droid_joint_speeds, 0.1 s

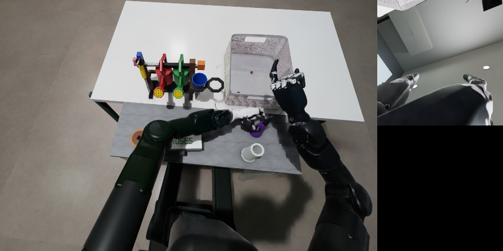R joints -46 -46 35 -11 -117 5 1, 555 -190 314, 99 -6 9, 3 94 35, 70, tips -15 66 175, -16 151 183, -23 96 122, -42 99 120, -60 102 115. L joints -71 4 -81 39 -44 -1 0, 455 -208 75, -42 -79 -44, 88 -47 0, 33, tips -4 96 169, -6 147 179, 4 105 117, 24 109 118, 42 111 116. Camera 171 60 717, 36 6 -93, 13 -99 -1

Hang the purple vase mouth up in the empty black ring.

[0.00, -0.01, 0.00, -0.02, 0.01, -0.01, 0.02, 0.22, 0.000, 0.000, 0.000, 0.000, 0.000, 0.000, 0.000, 0.000, 0.000, 0.000, 0.000, 0.000, 0.000, 0.000, 0.000, 0.00, 0.00, 0.00, 0.00, 0.00, 0.00, 0.02, 1.00, 0.000, 0.000, 0.000, 0.000, 0.000, 0.000, 0.000, 0.000, 0.000, 0.000, 0.000, 0.000, 0.000, 0.000, 0.000]
